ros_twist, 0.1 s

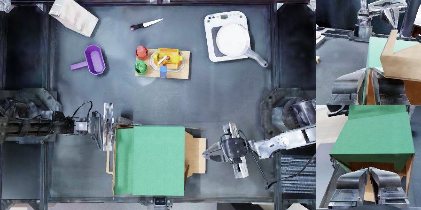R -119 -138 156, -26 80 -54, 96 15 -24, 0. L -35 74 108, 0 -99 -11, -99 -1 12, 2. Camera 2 4 852, 4 1 -100, 0 -100 -1

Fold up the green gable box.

right_twist: {linear: {x: 0.046, y: 0.009, z: -0.007}, angular: {x: 0.30, y: -0.02, z: 0.13}}
right_gripper: {position: 0.000}
left_twist: {linear: {x: 0.000, y: 0.000, z: 0.000}, angular: {x: 0.00, y: 0.00, z: 0.00}}
left_gripper: {position: 0.000}
